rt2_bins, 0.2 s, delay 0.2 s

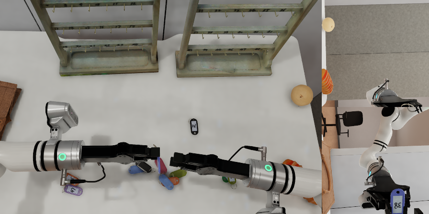R 267 -59 276, 17 98 8, 0 -8 100, 36. L 280 -12 278, 0 -100 0, 1 0 100, 21. Camera 151 3 866, 36 -5 -93, -2 -100 4

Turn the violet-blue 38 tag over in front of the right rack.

0 124 133 129 127 129 127 106 128 128 128 128 128 128 192
